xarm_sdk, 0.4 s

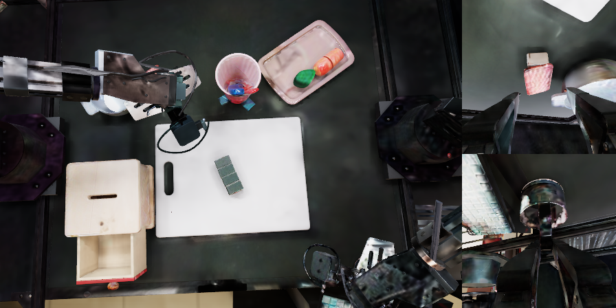R -296 -318 76, -13 -49 -86, 96 -27 1, 10. L 131 128 79, 37 22 -90, -48 87 1, 51. Camera -134 -23 712, 17 0 -99, -5 -100 -1
right.set_servo_cartesian([-296.4, -318.4, 75.5, 179.2, 30.7, 73.6])
right.set_gripper_position(145)
left.set_servo_cartesian([131.3, 128.0, 78.6, 179.3, 25.5, -151.3])
left.set_gripper_position(710)

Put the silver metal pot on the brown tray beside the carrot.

right.set_servo_cartesian([-285.0, -318.1, 108.9, 178.5, 30.6, 73.3])
right.set_gripper_position(0)
left.set_servo_cartesian([131.4, 128.0, 78.8, 179.3, 25.4, -151.4])
left.set_gripper_position(724)
